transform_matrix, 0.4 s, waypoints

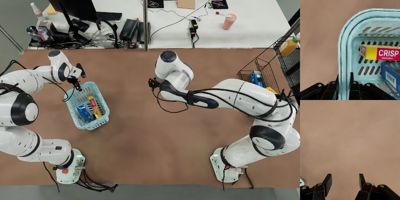R 354 -71 336, 7 8 -99, -30 -95 -10, 56. L 474 498 157, -9 -6 -99, -85 -51 11, 19. Camera -157 -12 1258, 44 -1 -90, -1 -100 0
right matrix: 0.952 -0.300 0.067 0.354 -0.305 -0.949 0.081 -0.071 0.040 -0.098 -0.994 0.336; gripper: 0.056
left matrix: 0.512 -0.855 -0.089 0.474 -0.859 -0.508 -0.062 0.498 0.008 0.108 -0.994 0.157; gripper: 0.019

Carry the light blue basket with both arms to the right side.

right matrix: 0.922 -0.384 0.055 0.295 -0.388 -0.914 0.122 0.076 0.003 -0.134 -0.991 0.251
left matrix: 0.859 -0.510 -0.050 0.423 -0.513 -0.855 -0.077 0.399 -0.004 0.091 -0.996 0.167; gripper: 0.000
